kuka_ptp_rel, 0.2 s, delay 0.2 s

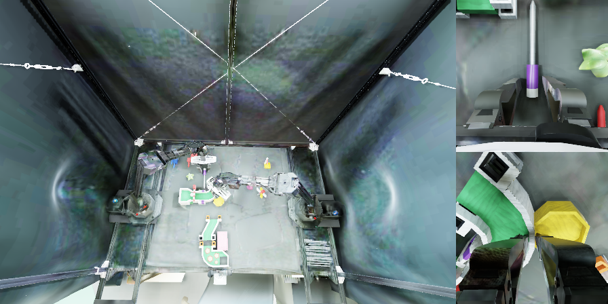R joints -13 35 -15 13 63 116, 63 61 42, -16 15 -98, -68 -74 0, 6. L joints 43 28 4 -15 67 -45, 234 137 17, -30 -2 -95, -6 100 -1, 30. Camera -234 9 1226, 45 -1 -90, 2 -100 2

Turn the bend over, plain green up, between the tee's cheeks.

R: PTP_REL {A1 0.05, A2 0.10, A3 -0.26, A4 -0.03, A5 0.13, A6 0.08}
R: GRIP(24.5)
L: PTP_REL {A1 0.00, A2 -0.16, A3 -0.11, A4 -0.03, A5 0.09, A6 -0.05}
L: GRIP(0.0)
